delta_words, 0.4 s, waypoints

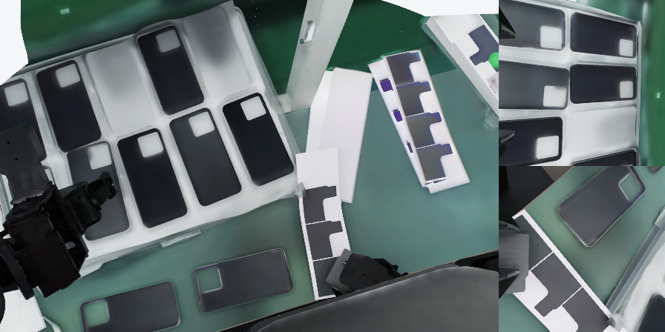R 167 816 -11, -43 87 24, 50 0 87, 38. L -265 696 124, -17 87 46, 93 0 36, 88. Camera 865, 0 97 23, 100 0 0

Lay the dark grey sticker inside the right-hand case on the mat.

R left 127 up 6 near 10 ccw 27 tipright 1 close 4 L right 0
